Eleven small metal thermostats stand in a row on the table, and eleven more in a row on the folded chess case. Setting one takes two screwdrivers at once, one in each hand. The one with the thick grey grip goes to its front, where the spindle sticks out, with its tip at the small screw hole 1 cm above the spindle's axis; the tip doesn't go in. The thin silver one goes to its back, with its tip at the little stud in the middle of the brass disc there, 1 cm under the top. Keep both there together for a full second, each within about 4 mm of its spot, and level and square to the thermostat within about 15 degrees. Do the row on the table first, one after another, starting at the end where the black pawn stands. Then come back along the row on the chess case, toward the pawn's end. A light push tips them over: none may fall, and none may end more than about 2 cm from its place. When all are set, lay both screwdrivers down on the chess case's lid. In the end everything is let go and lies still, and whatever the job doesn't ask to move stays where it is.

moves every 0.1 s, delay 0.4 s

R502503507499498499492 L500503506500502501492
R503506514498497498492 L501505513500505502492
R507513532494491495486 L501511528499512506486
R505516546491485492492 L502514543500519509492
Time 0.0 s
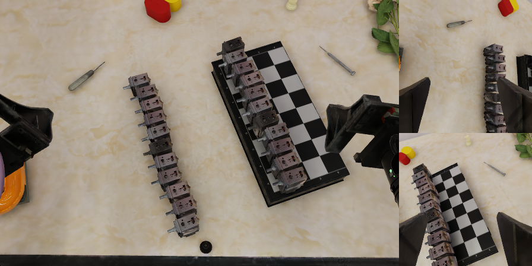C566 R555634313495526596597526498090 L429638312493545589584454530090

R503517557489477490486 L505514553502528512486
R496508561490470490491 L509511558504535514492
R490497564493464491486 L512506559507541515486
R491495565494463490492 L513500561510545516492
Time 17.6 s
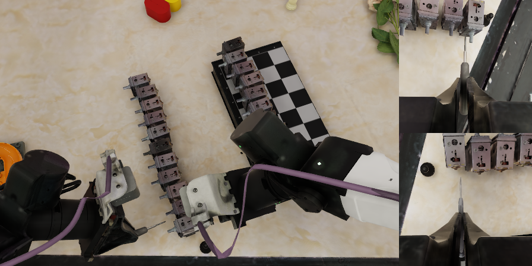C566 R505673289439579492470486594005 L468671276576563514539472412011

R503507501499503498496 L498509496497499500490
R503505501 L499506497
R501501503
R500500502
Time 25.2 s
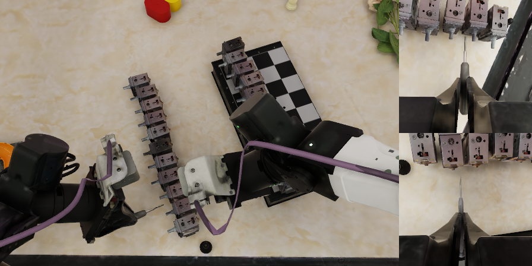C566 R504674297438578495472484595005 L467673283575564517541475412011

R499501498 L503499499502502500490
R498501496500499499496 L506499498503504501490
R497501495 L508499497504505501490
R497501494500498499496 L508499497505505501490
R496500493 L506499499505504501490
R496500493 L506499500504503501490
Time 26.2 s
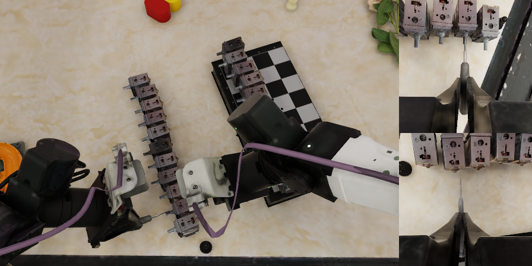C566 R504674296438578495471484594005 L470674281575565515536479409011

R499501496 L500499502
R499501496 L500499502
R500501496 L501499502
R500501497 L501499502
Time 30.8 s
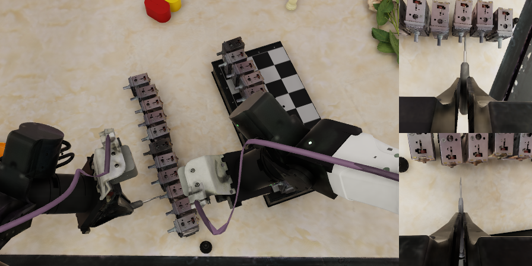C566 R505675298439579495472484594005 L465671287574564518538482409011

R493496510 L500504498
R494497510 L499505497
R494497510 L498505495
R494497509 L498505495
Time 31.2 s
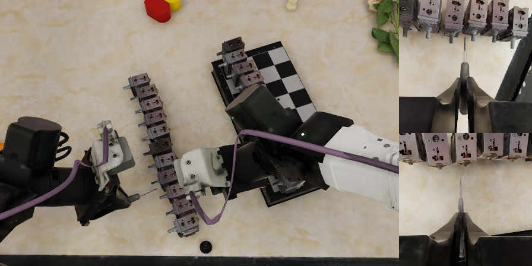C566 R504675301439579496472484595005 L464672291573565520540482410011

R495497508 L498506494
R497498506 L498506494
R499499503 L498505495
L498505495
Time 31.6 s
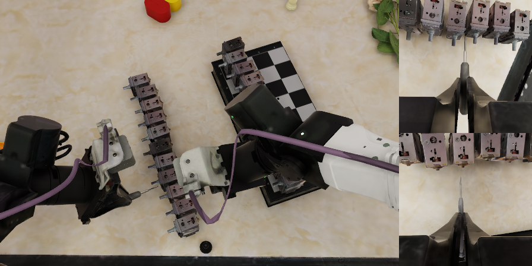C566 R503675302439579496472483595005 L464672291574564521540483410011

L499503496
L499502497
L499501498
hold
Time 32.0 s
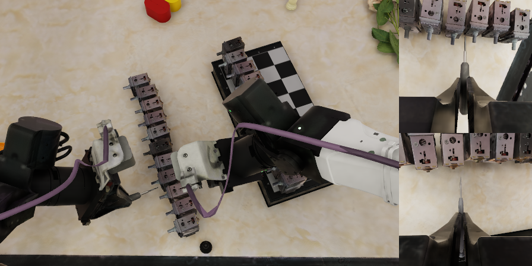C566 R502674304438578498473482595005 L464673291573565520541482410011

hold
hold
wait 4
R498500497500499500496 L503500499501502500490
R497500495500498500496 L506500498502503501490
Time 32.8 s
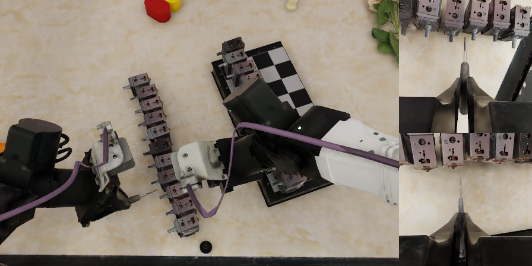C566 R502674304438578498473481594005 L464674290573565520541481411011

R496500494 L509499497503505501490
R496500493500497500496 L510499497504506501490
R495500492 L510499498505505501490
R495500492 L508499501505504501490
R496500493 L507499503506503501490
R497500495 L505499505506501501490
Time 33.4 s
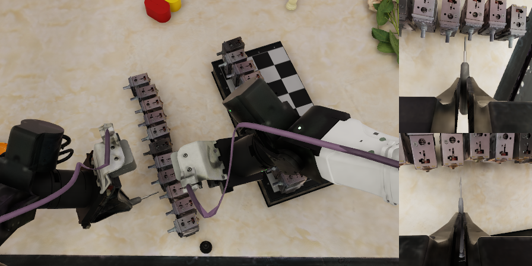C566 R502674304438578498473481594005 L465673289574565518539480410011

R498500496 L504499506505500502490
R498500496 L503499507505500502490
R498500496 L502499507504499502490
R498500497 L502498508504499501490
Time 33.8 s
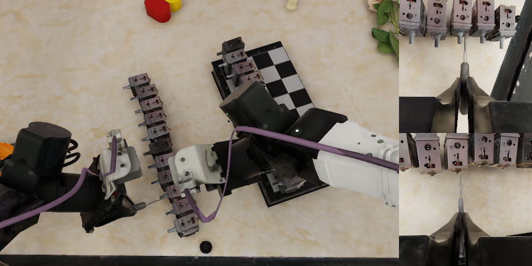C566 R501674303438578496471481594005 L467673287575565515535481408011

L502498508504499501490
L502498507504500501490
L502498505
L501498504
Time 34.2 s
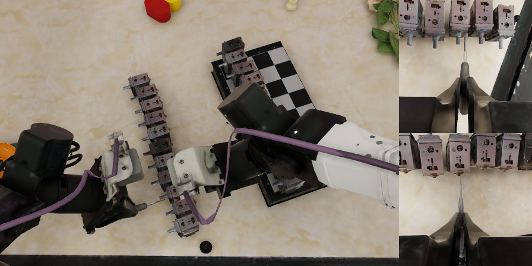C566 R500674302438578496470481593005 L467674287574565515534482408011

L501498503
L501498502
L501498502
L501497501
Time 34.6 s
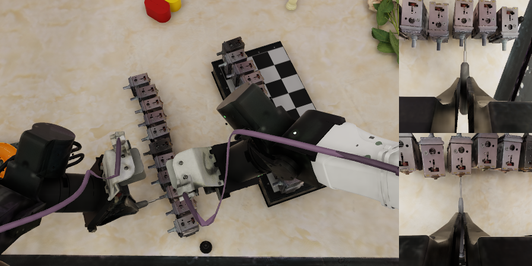C566 R500674302438578496470481593005 L467674288574565517534485407011

L501497501
L501497501
L501497501
L501498501
L500498501
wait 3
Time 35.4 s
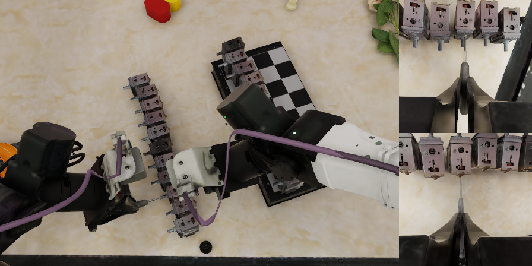C566 R500674302438578496470481593005 L467674288573566517535486407011

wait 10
R504501502499499500496 L493497497498501500490
R507501503 L485494497497502500490
R506500510 L479494503497501500490
R504500516500499500496 L477495508498499500490
R498500521500500500496 L482501513499497500490
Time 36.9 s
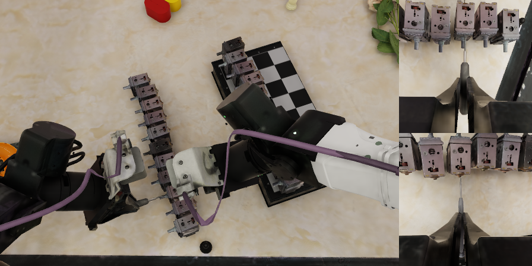C566 R500674302438578496470481594005 L468673288574565517534486407011

R492500523501500501496 L486506517500495501490
R490500516 L493508516501495501490
R491500511501500501496 L498508515502495500490
R493499508 L500504513504497500490
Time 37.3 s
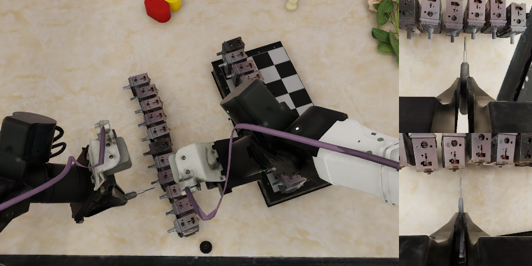C566 R501674304438579497471481594005 L462671291574565518536485408011

R495498507 L499504510503497500490
R497498508 L498505505501497501490
R497498507 L498506503500497501490
R498499507 L497506502499497501490
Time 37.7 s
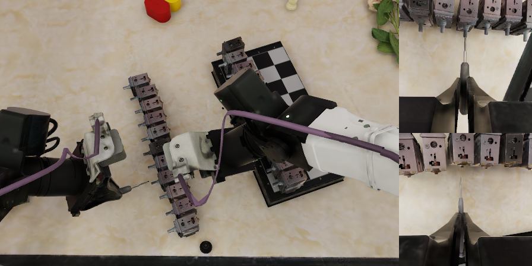C566 R499675308438579498472480594005 L460672295573566520539485409011

R498499506 L497506502499497501490
R499499505 L497507501499497501490
R499499503 L497506500499498502490
R499499502 L497506499
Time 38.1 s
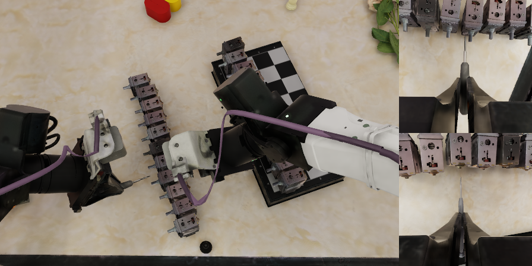C566 R499675309438578499472480594005 L461672296573564522539487409011

L497505498
L498503498
L499502498
hold
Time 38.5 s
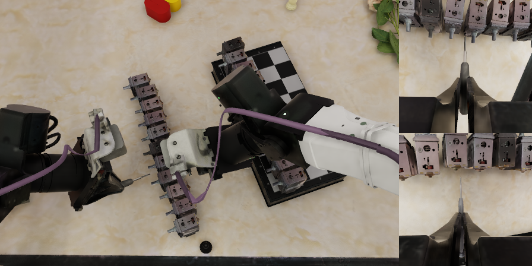C566 R498674310438578499472479594005 L460672297573565523540487409011

hold
R499500498500499500496 L503500498500502500490
R498500496500498500496 L506499497501503500490
R497500494 L509499495501505500490
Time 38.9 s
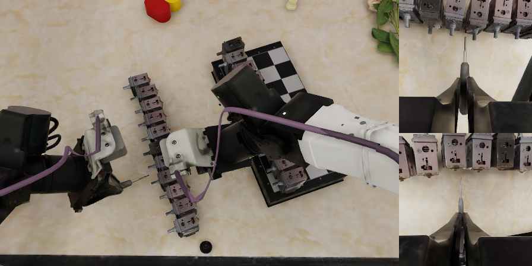C566 R498674310437578499472479594005 L460673297572566523541487410011

R496500493500497500496 L510499495502505500490
R496500494 L511498495502506500490
R495500493500497500496 L510498496502505500490
R495500493 L508498498502504500490
R495500493 L507498499502503499490
R496500494 L505498500502502499490
R497500494 L505498500
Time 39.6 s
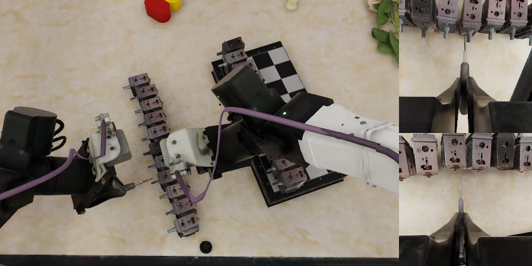C566 R498674310437578499472479594005 L462674295572566521538488408011

R497500494 L504498499
R497500495 L504498499
R497500495 L503498499
R499500497 L502498499
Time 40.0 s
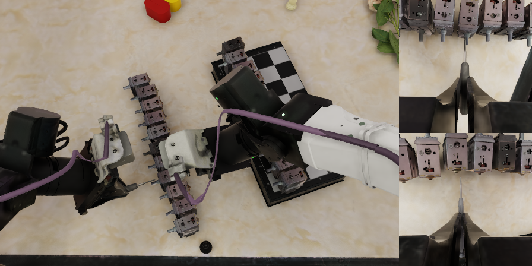C566 R497674309437578499471479593005 L462674295573566520536488408011

L502499500
hold
hold
hold
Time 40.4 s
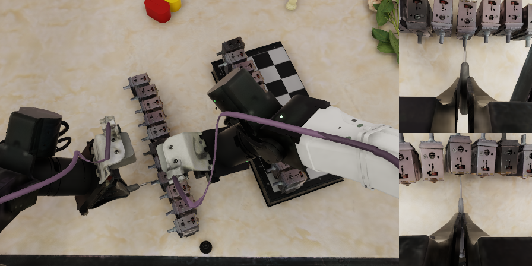C566 R496674308437578498470479593005 L463673295573565520535489407011

hold
hold
hold
hold
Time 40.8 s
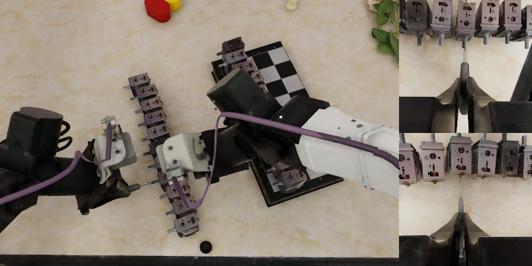C566 R496674308437578498470479593005 L464673295573565520535489407011

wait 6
R504500502 L494497499499501500490
R508500504499499500496 L488494498498502500490
R508500511 L484493504498501500490
R506500516499500500496 L483492510499500500490
R501500521500502501496 L487491521501499499490
R495500524502502501496 L491494527502498499490
R494501518 L497497525503497499490
R494500515502502501496 L502498522504497499490
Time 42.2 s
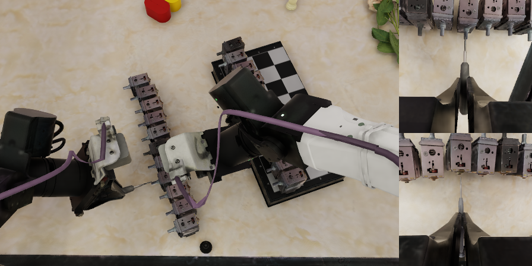C566 R497674309438578497469478593005 L460674295572567520537488408011

R495499512 L504495519506498499490
R497498510 L502495515504499499490
R497498509 L501497510
R498499509 L500498506
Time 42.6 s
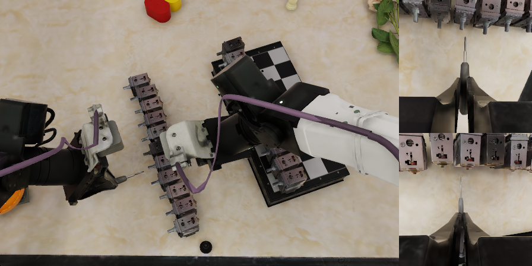C566 R497675314438578499470478593005 L457675300570568522540488409011

R498498508 L500497506
R498499509 L500497506
R498499508 L500496506
R499499506 L500496506
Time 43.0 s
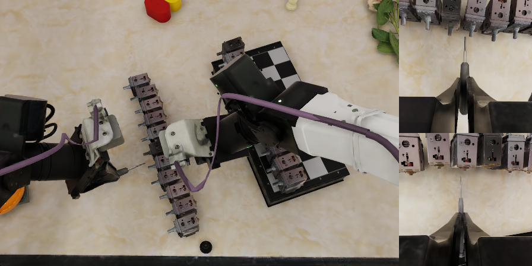C566 R497675315437578499470477593005 L458674303571566525541491409011

R500500503 L500495505
L500497503
hold
hold
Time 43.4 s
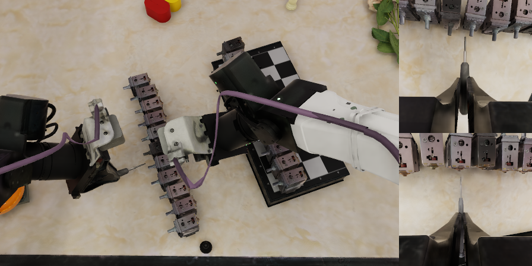C566 R496675316437577500471476593005 L458675303571566524541490409011

hold
R499500498499500500496 L503500498500501500490
R497500496499499500496 L506499497501503500490
R496500495 L509499496501504500490
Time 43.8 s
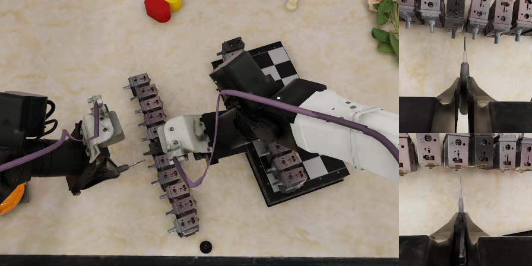C566 R496675317437577501471476593005 L458674304571566525541491409011

R496500493499498500496 L510499495501505500490
R496501493 L510499496501504500490
R496501492 L508499497502504500490
R496501492 L506499499502503500490
R496501492499497500496 L504499499
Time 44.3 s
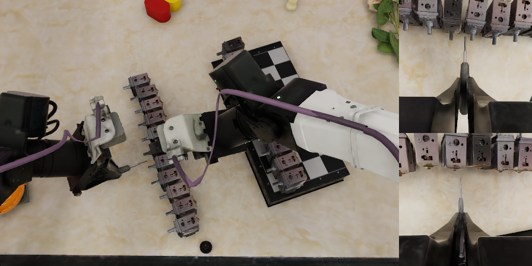C566 R496674317437577501472475593005 L459674303571566524539491408011

R497501493 L503499500
R497501494 L503499500
R497501494 L502499500
R497501494
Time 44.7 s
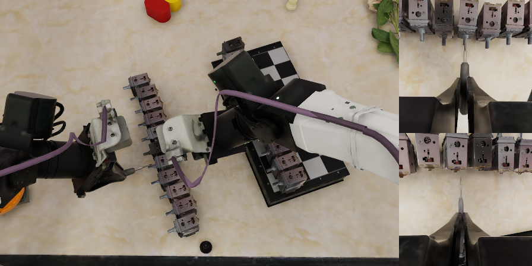C566 R496674317437577501471475593005 L461673303572566522536492407011

R497501494
R498501495
R499501496
R500501497
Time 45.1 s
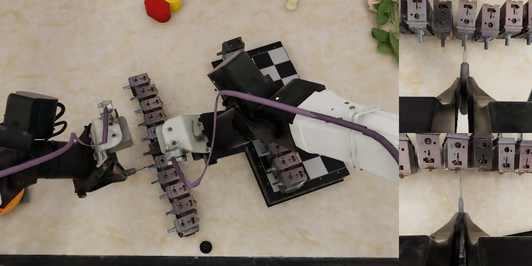C566 R495674316437577501471475593005 L461673302573565521535492407011

R500501498
R500501498
R500500498
R501500498
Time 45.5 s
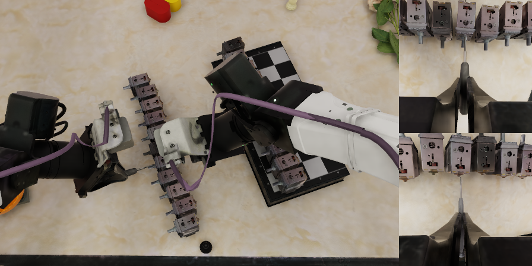C566 R495674315437577500470476592005 L462673302572565522535492407011

hold
hold
hold
hold
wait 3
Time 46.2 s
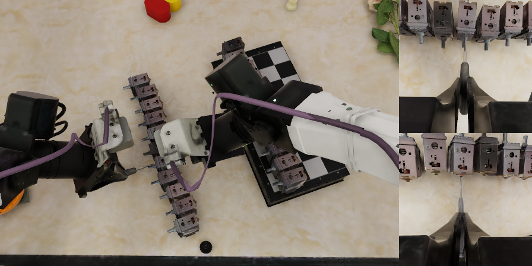C566 R495675315437577499469476592005 L462673303572565522535493407011

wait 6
R503500502 L494498499499501500490
R506500504 L488495498498502500490
R505500511 L484495503498501500490
R503500517500501500496 L482495507498499499490
R499500524501502500496 L485500513499498499490
R494501528502503501496 L488506516498496500490
R494503521502502500496 L494508515499496500490
R495504515 L498508514500496500490
R497502511 L499505512501497499490
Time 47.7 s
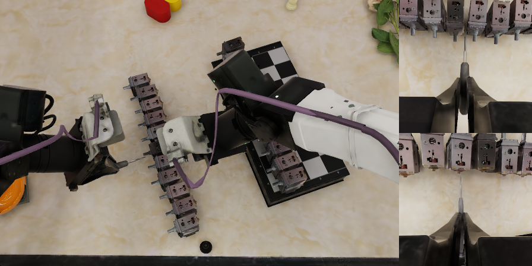C566 R495674317436577499469476592005 L457671306571566525536496407011

R498500509 L498504508500497500490
R499501507 L498505504
R500501507 L497504501
R500501507 L497504501
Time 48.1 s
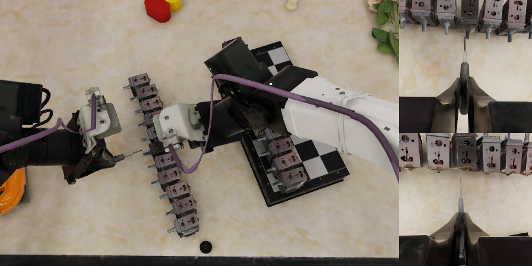C566 R494675322436577500470475592005 L456673309570566526538496408011

R500501507 L497505500498498500490
R500501506 L498505500
R501502505 L498504500
R501501503 L498503499
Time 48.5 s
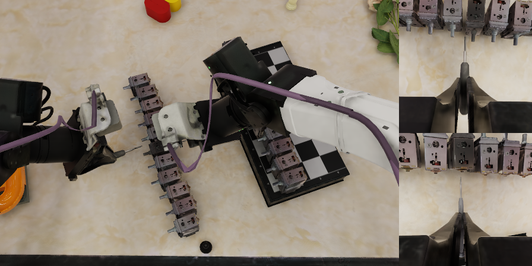C566 R493674322436577501470475592005 L456673311570566528539498408011

R500500503 L498502499
R500499502 L498502498
L499502498
L500502498
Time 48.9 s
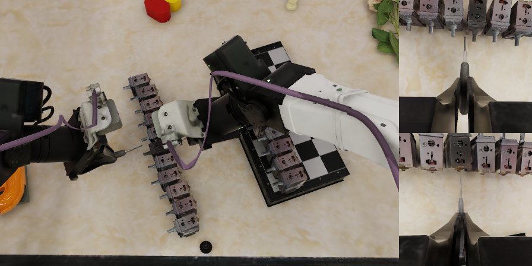C566 R493675323436577501471475592005 L456673311570566528539497408011

L500502498
L500502498
L500502498
L500502498
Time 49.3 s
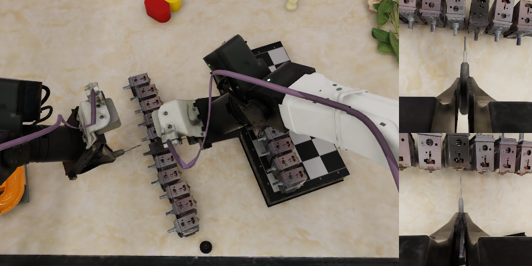C566 R493675324436577501471475592005 L456673311570566528540497409011

L500502498
L500502498
hold
hold
hold
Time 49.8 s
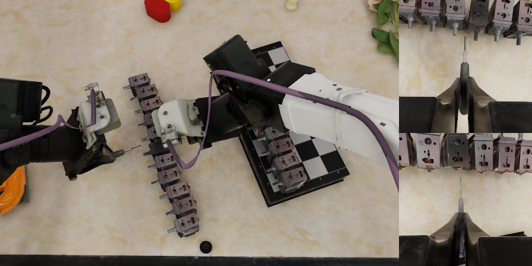C566 R493675324436577502471474592005 L456673311570566528540496409011

hold
R499501498 L503499499500501500490
R497501496 L506499498500503499490
R496501495500499501496 L509498496500504499490
R496501495 L511498496501505499490
R496501493 L512497495501505499490
R496502491499498500496 L512497495501505499490
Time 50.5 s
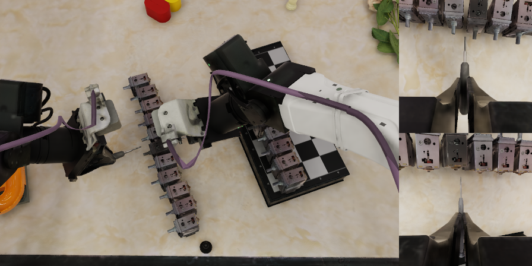C566 R493675324436577502471474592005 L455674311570566528540496409011

R497502490 L510497497501504499490
R498503491 L508497498501504499490
R499503491 L507497498501503499490
R499503492 L506497499
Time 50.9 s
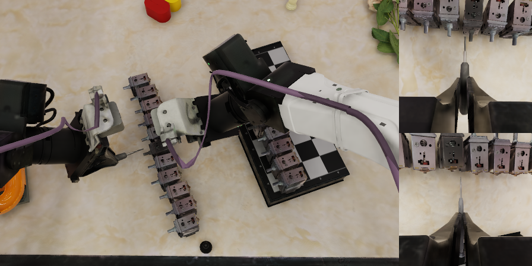C566 R493674325435576503471472592005 L457674310570566526538496408011

R499503492 L506497499
R499503493 L506497499
R501503494 L506497499
R501502496 L505497499
R502501497 L503497500
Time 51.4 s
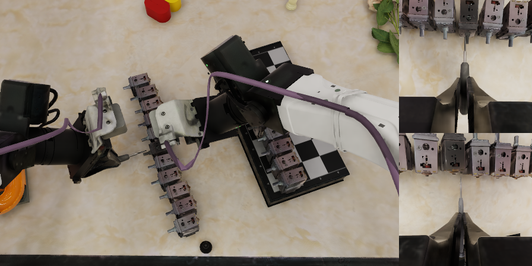C566 R492674324435576503471472591005 L458674309571566525537496407011

L502497501
L501497501
L501497501
R499498500 L501497501
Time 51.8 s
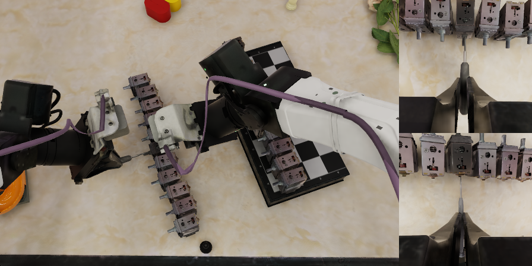C566 R492675323436577501470473591005 L459674309571566524535496407011

R499497500 L501497501
R499498500 L501497501
R499498500 L501498501
R499498500 L501498501
R499498500 L500498502
R499498500 L500498502
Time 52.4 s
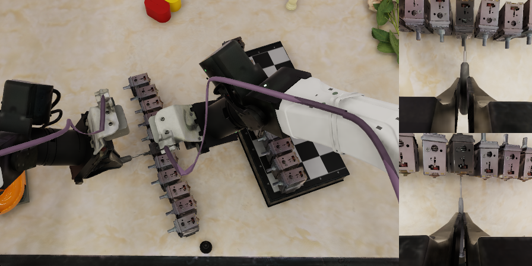C566 R492675322436577501470473591005 L459674309571566524535495406011

R499498500 L500498502
R499498500 L500498502
R499498500 L500498502
R499498500 L500499502
R500498500 L500499502
R500498501 L500499501
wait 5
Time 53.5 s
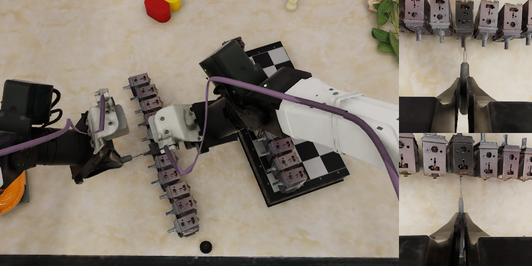C566 R492675322436577501470473592005 L459674309572566523535495406011

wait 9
R505500503499500499496 L494497500
R509500505 L489494499499501500490
R508499512 L484493504
R506499518501500500496 L481495508498499500490
R500498523502500500496 L484501514498497500490
R494501525503500500496 L488508517498496501490
R493507519 L495513514497496501490
R495512512500500498496 L499512514499496501490
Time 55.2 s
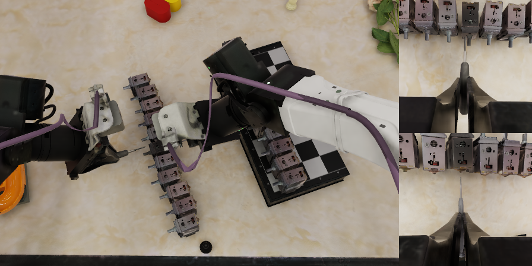C566 R494675323436577501471474592005 L457671311572565526534499406011

R499513506 L499509511500496501490
R500511504 L499507508500496501490
R500510504 L497508504498496502490
R500510504 L497509501497497502490
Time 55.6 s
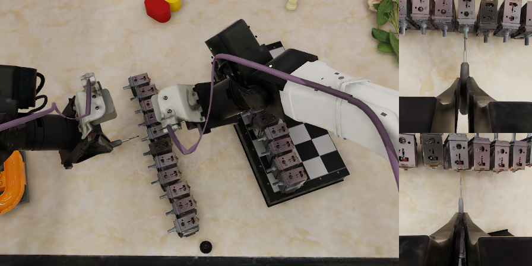C566 R492671330434575505472470591005 L454671316571565527536499407011

R500510504 L496510499496497502490
R500509504 L496510498496497502490
R500505504 L497509498496498502490
R500501503 L497507497497498502490
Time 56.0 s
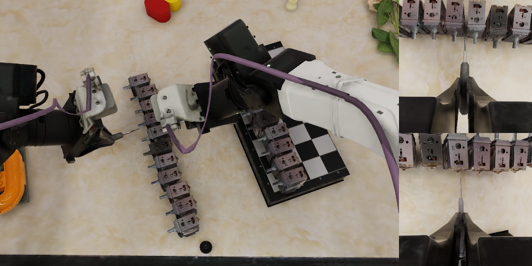C566 R492672330434575504472470591005 L455671319571563531538502408011

R500498502 L498505497
L499503497
L500502497
L501502497
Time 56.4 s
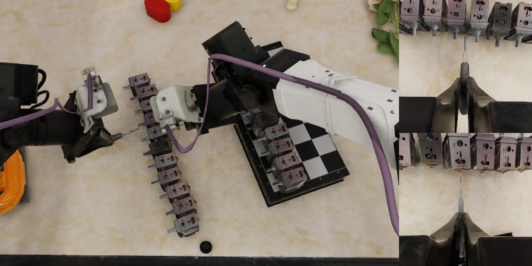C566 R492675331435576503471472592005 L454672319570565531540501408011

L501502497
L501502497
L500502497
L500501498
